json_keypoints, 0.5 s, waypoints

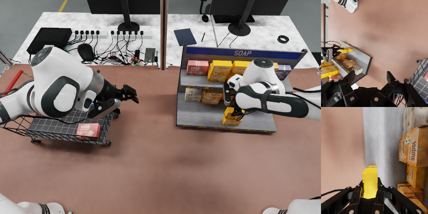R 509 -373 169, 0 0 -100, 100 -7 0, 34. L 388 144 390, 13 -48 -87, -24 84 -49, 89. Camera -6 10 1011, 54 1 -84, 2 -100 0
{"right": {"points": [508.4, -372.7, 289.2, 481.6, -370.6, 169.2, 535.6, -374.4, 169.3]}, "left": {"points": [372.4, 201.4, 494.8, 374.9, 190.1, 363.4, 400.8, 98.7, 417.3]}}

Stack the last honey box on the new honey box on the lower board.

{"right": {"points": [508.1, -373.3, 287.2, 498.1, -372.5, 167.2, 518.3, -373.8, 167.2]}, "left": {"points": [373.4, 200.5, 496.0, 376.5, 188.9, 364.8, 402.4, 97.6, 418.8]}}
